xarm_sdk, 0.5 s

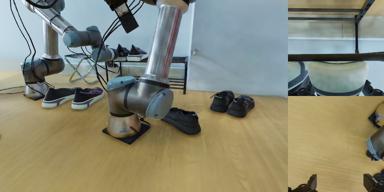R -214 -621 420, 31 -38 -87, 78 62 0, 88. L 435 12 253, 94 34 -10, -34 94 0, 87. Camera -482 -831 426, 76 53 -38, 57 -82 -1
right.set_servo_cartesian([-213.9, -620.6, 420.5, 179.7, 29.4, 128.4])
right.set_gripper_position(849)
left.set_servo_cartesian([435.2, 11.9, 252.9, 177.8, 84.5, -162.4])
left.set_gripper_position(849)

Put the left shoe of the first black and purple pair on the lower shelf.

right.set_servo_cartesian([-213.9, -620.7, 420.5, 179.8, 29.5, 128.4])
right.set_gripper_position(850)
left.set_servo_cartesian([418.4, 4.4, 260.3, 179.1, 84.4, -161.2])
left.set_gripper_position(850)
